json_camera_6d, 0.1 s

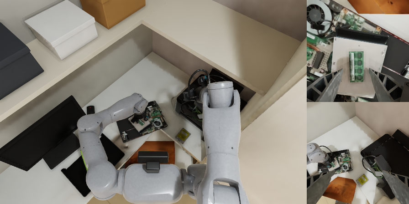R 188 -35 849, -11 -7 99, 99 -13 10, 82. L -96 125 1309, -1 50 87, -65 65 -38, 45. Camera 1260, 1 -51 -86
{"right": {"position": [0.188, -0.035, 0.849], "rotation": [-0.122, -0.989, -0.087, 0.987, -0.130, 0.097], "gripper": 0.082}, "left": {"position": [-0.096, 0.125, 1.309], "rotation": [0.756, 0.569, -0.324, -0.655, 0.652, -0.383], "gripper": 0.045}}

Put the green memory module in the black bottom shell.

{"right": {"position": [0.188, -0.035, 0.849], "rotation": [-0.122, -0.989, -0.087, 0.987, -0.130, 0.097], "gripper": 0.082}, "left": {"position": [-0.096, 0.127, 1.313], "rotation": [0.761, 0.567, -0.316, -0.649, 0.653, -0.390], "gripper": 0.044}}
